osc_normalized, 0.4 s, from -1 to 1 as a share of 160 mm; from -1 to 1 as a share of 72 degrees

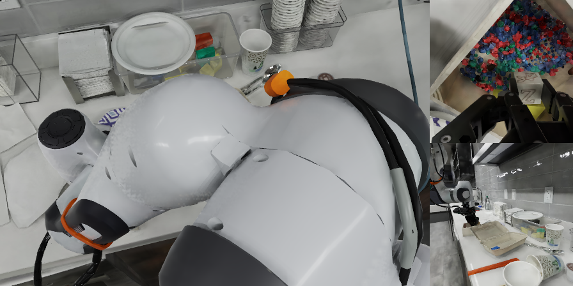R 479 227 35, 13 5 -99, -26 96 1, 32. Camera 86 132 802, 45 -22 -86, -45 -89 0

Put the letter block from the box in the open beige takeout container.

[-0.005, -0.004, 0.030, 0.000, 0.000, 0.000, 1.00]
